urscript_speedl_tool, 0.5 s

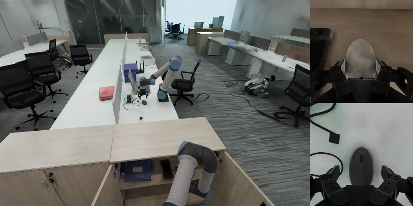R -151 1025 1756, 0 100 0, 91 0 41, 80. L 245 1289 914, -9 73 68, 99 0 13, 58. Camera 1342, 0 53 85, 100 0 0

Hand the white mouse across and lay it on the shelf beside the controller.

speedl(in_tool([-0.004, 0.002, 0.047, 0.00, 0.00, 0.02]), a=5) # right
rq_move(15) # right
speedl(in_tool([-0.029, 0.000, 0.030, 0.00, 0.00, 0.00]), a=5) # left
rq_move(201) # left
